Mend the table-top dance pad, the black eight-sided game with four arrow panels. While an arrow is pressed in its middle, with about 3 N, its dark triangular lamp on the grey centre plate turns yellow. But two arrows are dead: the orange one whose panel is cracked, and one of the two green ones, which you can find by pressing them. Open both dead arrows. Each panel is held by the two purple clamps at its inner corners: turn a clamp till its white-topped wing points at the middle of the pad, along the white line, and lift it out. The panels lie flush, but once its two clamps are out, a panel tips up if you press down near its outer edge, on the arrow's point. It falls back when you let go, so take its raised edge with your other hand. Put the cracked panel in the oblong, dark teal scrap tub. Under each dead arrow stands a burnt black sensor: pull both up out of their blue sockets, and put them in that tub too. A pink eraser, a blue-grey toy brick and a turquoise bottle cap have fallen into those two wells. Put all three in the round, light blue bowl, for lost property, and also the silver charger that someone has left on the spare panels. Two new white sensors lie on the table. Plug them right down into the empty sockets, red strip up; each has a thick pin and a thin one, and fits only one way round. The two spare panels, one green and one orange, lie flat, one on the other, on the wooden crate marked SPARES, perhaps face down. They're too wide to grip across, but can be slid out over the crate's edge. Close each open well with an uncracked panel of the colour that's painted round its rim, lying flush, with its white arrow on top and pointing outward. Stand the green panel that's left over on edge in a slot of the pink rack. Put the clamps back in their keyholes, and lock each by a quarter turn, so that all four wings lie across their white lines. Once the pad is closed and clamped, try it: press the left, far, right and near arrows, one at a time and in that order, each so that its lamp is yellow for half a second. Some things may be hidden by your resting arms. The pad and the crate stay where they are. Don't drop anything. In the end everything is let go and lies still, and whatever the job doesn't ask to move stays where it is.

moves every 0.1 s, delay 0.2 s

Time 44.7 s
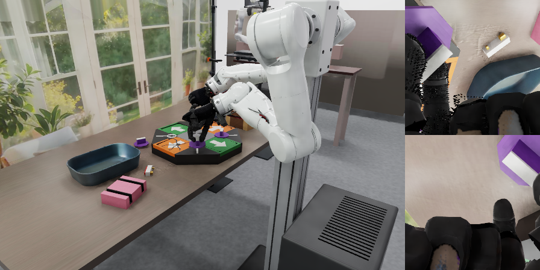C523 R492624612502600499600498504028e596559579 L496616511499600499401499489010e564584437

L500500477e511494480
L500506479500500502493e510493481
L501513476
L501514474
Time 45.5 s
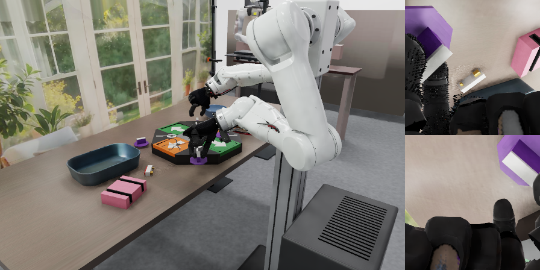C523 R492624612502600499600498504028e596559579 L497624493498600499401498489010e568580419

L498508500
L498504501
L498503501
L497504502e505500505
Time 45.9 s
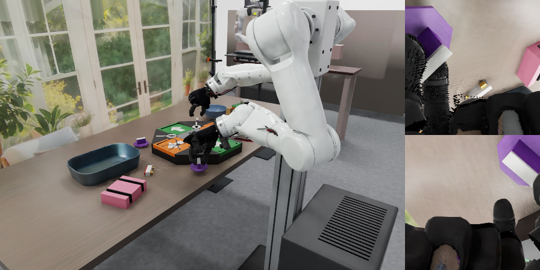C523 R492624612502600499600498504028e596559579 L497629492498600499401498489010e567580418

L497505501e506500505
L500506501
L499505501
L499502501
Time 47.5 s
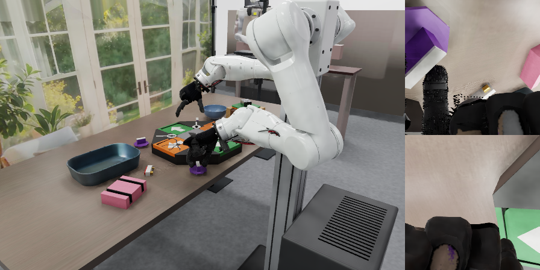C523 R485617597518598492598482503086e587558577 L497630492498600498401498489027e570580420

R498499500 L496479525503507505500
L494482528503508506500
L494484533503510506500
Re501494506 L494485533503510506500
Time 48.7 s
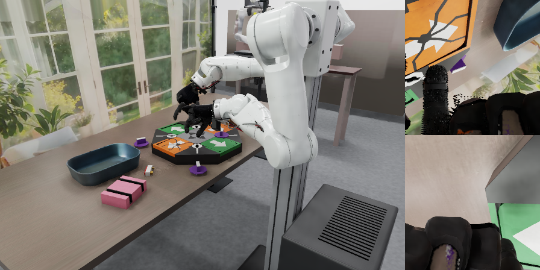C523 R483618595521597492598479503086e584556577 L491614526477596512407474526027e557585429

Re501494505 L494496532502510506500
R500499503 L494498531502510506500
R499498502 L493499535503511507500
L494501531502510506500
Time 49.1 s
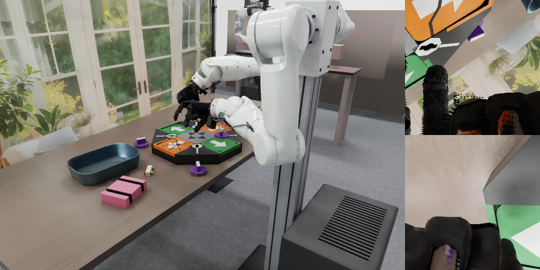C523 R483618595522597492598479503086e584555578 L489613539471594519414465539027e551586433

L494501531502509506500
L495501531503509506500
L495501528503508505500
L496500520502506504500
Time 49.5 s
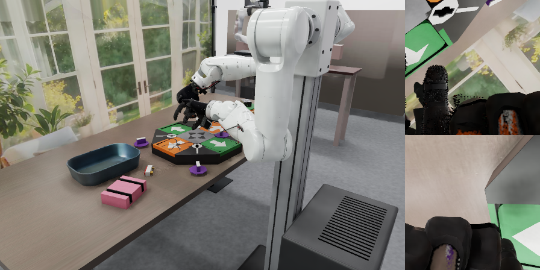C523 R483618595521597492598479503086e584554579 L486615551466590526424457549027e544587438

L497499517502505503500
Re501495504 L498498516502505503500
Re501494505 L499498514501504503500
R501500502 L499498512501503502500
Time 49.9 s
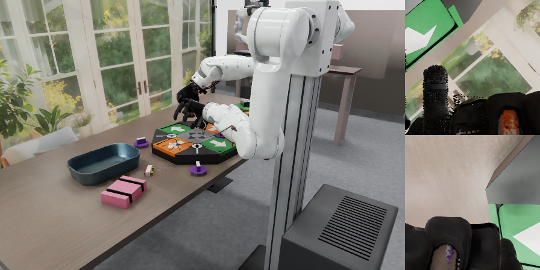C523 R483618595521597492598479503086e584554579 L485616558463588531431452555027e540586443

L500497511501503501500
L499497510501503501500
L500497510502503502500
L500497510502503502500
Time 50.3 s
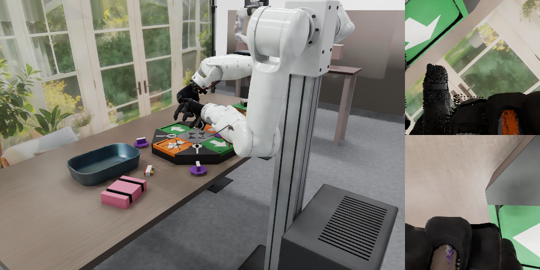C523 R483618595521597492598479503086e584553580 L484617562463587533435450557027e538586445

L500497508
L500496505
L501496504
L501496503
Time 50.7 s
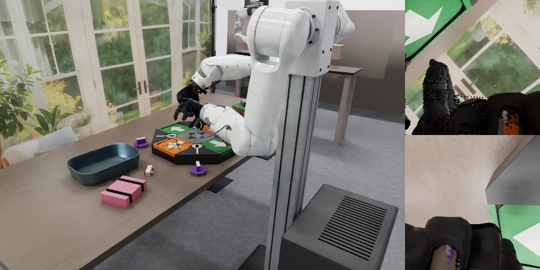C523 R483618595521597492598479503086e584553580 L483617564462586535437449559027e537586446

L501496503
L501496503
L501496503
L501496503
L501496503
L501497503
L501498502
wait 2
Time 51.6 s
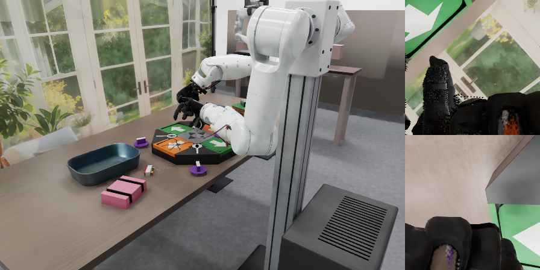C523 R483618595521597492598479503086e584553580 L484616565462586535438448558027e537586447

hold
R499508500 L500499500500500500495
R498515499 L500499500500500500495
R499515498
R499513497
R499511498
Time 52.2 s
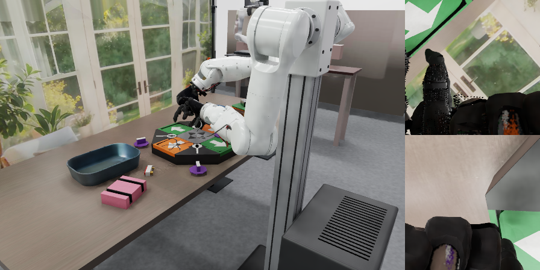C523 R482621595521597493598479503086e583553579 L484616565462585536438448558025e537586447

R500510498
R500507499
R500507499
R501508499
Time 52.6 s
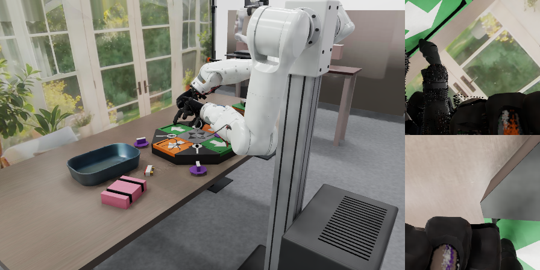C523 R482625595521597492598479503086e582554578 L484616565462585536438448558025e537586447

R502508499
R502509499
R502507498
R502505498
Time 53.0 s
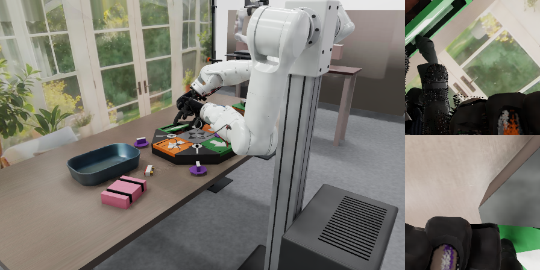C523 R482627595521598492598480503086e582554577 L484616565462585536438448558025e537586447

R501503498
R501502498
R501503498
R501503499
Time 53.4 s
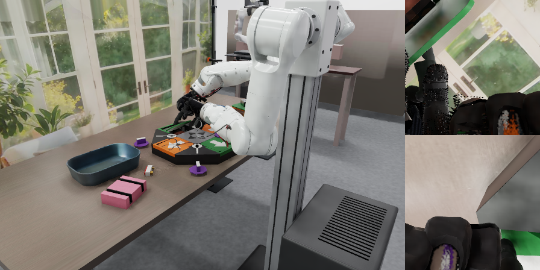C523 R482627595521598492598479503086e581554577 L484616565462585536438448558025e537586447

R501503499
R501502498
R501502498
R501502498
R501502498
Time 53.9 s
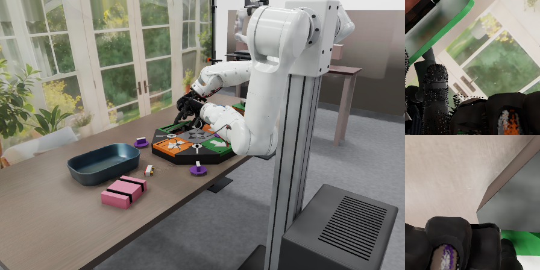C523 R482628595521598492598479503087e581554577 L484616565462585535438448558025e537586447

R501502498
R501503498
R501502499
R501502499
R501502499
R501502499
R501502499
R501502499 L496505504
R501502499 L492509507
R501502499 L493507506
R501502499 L493505505
R501502499 L494505506
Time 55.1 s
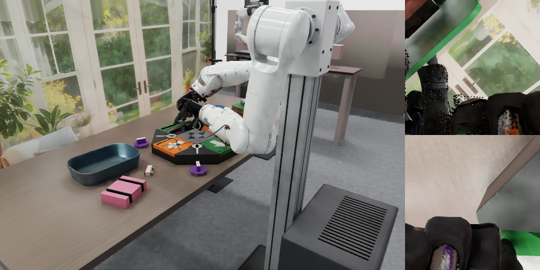C523 R482628595521598492598479503087e581554577 L482619567462586535438448559025e536586449

R501502499 L493504505
R501502499 L496502503
R501502499 L496501503
R501502499 L495502504
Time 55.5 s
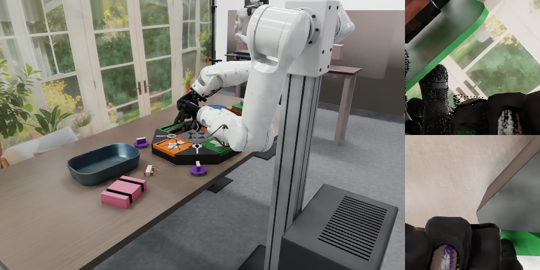C523 R482628595521598492598479503087e581554577 L480621569462586535438448559025e535585451

R501502499 L494503505
R501502499 L495503504
R501502499 L497501502
R501502499 L498500501
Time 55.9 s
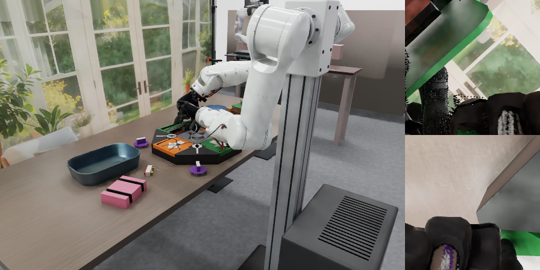C523 R482628595521598492598479503087e581554577 L479622570462586535438448559025e535585453

R501502499
R501502499
R501502499
R501502499
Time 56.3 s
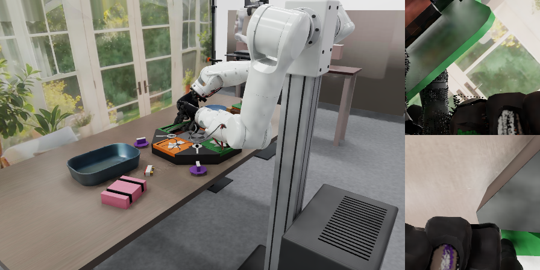C523 R482628595521598492598479503087e581554577 L479622570462586535438448559025e534585454

R501502499
R501502499
R501502499
R501502499 L500500500499500499476
R501502499 L500500500499500499476
R501502499 L500501499499500500494
R501502499 L501502499499500500494
R501502499 L501503499500500500494
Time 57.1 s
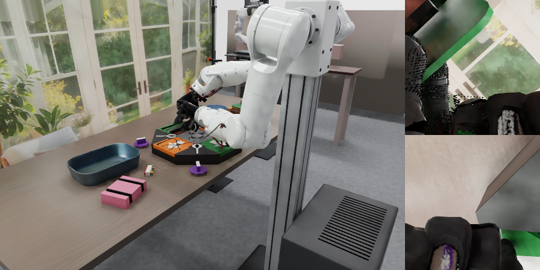C523 R482628595521598492598480503087e581554577 L478621571462586535438448559009e534584454

R501502499 L501503499
R501502499 L501503499
R501502499 L501503499
R501502499 L501503499
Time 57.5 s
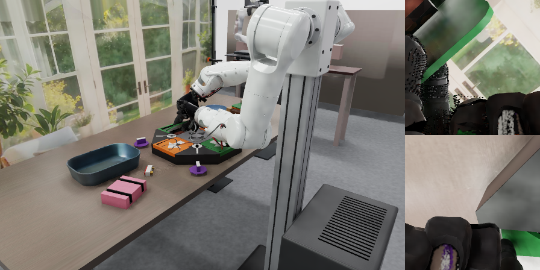C523 R482628595521598492598479503087e581554577 L478621571462585536438448558009e534584454

R501502499 L501503499
R501502499 L501502499
R501502499 L501502499
R501502499 L501502499
R501502499 L501502499
R501502499 L501502499
R501502499 L501502499
R497493503 L501502499
R493485507 L501502499
R489478510 L501502499
R486473512 L501502499
R489481509 L502494498
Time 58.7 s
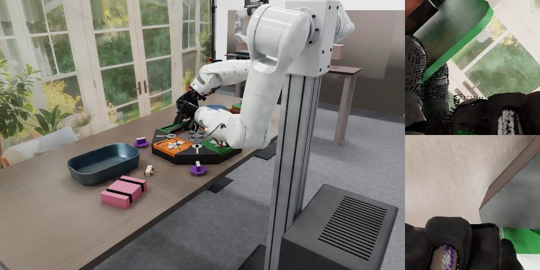C523 R482625596523597492597477504087e580553577 L478621571462585536438448558009e534584454

R493489505 L503486497
R497496501 L503475495
R498496501 L503466494
R498496501 L498467485499504500495
